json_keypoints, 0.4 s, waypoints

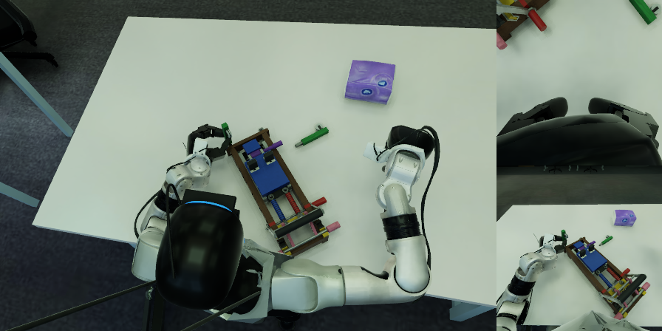R 314 -290 142, 0 29 -96, 100 -2 -1, 22, tips -28 71 128, -28 101 122, -56 44 53. L 364 108 80, 64 -73 -23, 75 66 -1, 13, tips 21 73 121, 27 97 122, 53 40 49. Camera -98 -164 902, 42 21 -88, 20 -97 -14
{"right": {"points": [313.8, -324.4, 256.4, 292.6, -289.5, 141.7, 334.5, -290.2, 141.4], "thumb": [-28.3, 71.1, 128.0], "index": [-28.0, 100.8, 122.5], "middle": [-56.1, 43.9, 53.3]}, "left": {"points": [286.8, 195.3, 107.5, 376.3, 118.6, 79.6, 351.7, 96.8, 79.9], "thumb": [21.2, 72.6, 120.7], "index": [26.6, 97.2, 122.0], "middle": [52.7, 40.3, 48.7]}}

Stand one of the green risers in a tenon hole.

{"right": {"points": [314.0, -324.3, 256.6, 289.3, -289.2, 141.9, 338.1, -290.0, 141.5], "thumb": [-28.2, 71.7, 127.9], "index": [-27.7, 99.9, 122.3], "middle": [-56.1, 43.9, 53.2]}, "left": {"points": [284.7, 197.0, 105.6, 368.9, 116.3, 75.5, 353.9, 103.1, 75.8], "index": [26.6, 97.3, 122.1]}}
